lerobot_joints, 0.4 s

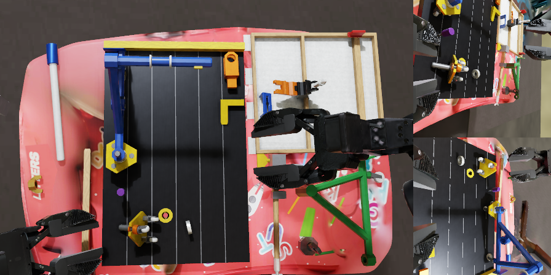R joints -12 -43 27 -95 -4 7 69, 378 -136 131, -3 76 -65, 100 4 0, 51. L joints 21 54 -21 -104 11 -10 -42, 239 136 85, 16 -83 -54, -98 -17 -3, 34. Camera 301 7 858, 14 -8 -99, -1 -100 8
{"right_j1.pos": -12.4, "right_j2.pos": -43.1, "right_j3.pos": 26.6, "right_j4.pos": -94.5, "right_j5.pos": -4.2, "right_j6.pos": 6.7, "right_j7.pos": 69.1, "right_grip.pos": 61, "left_j1.pos": 21.1, "left_j2.pos": 54.1, "left_j3.pos": -21.4, "left_j4.pos": -104.1, "left_j5.pos": 10.8, "left_j6.pos": -10.0, "left_j7.pos": -42.1, "left_grip.pos": 41}

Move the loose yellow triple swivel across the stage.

{"right_j1.pos": -12.4, "right_j2.pos": -43.1, "right_j3.pos": 26.6, "right_j4.pos": -94.5, "right_j5.pos": -4.2, "right_j6.pos": 6.7, "right_j7.pos": 69.1, "right_grip.pos": 61, "left_j1.pos": 14.6, "left_j2.pos": 51.0, "left_j3.pos": -24.8, "left_j4.pos": -96.3, "left_j5.pos": 5.3, "left_j6.pos": -18.6, "left_j7.pos": -46.2, "left_grip.pos": 41}
